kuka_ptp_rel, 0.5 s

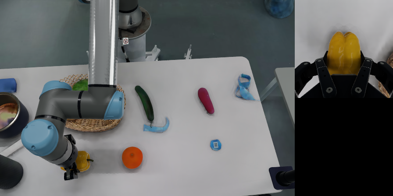R joints 113 -132 -74 -64 91 78, 724 166 42, -1 -1 -100, -82 -58 1, 62. Camera 778 459 856, -42 -19 -89, -41 91 0

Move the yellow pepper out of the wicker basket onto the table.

PTP_REL {A1 0.00, A2 -0.34, A3 -0.26, A4 0.57, A5 0.00, A6 0.00}
GRIP(22.1)
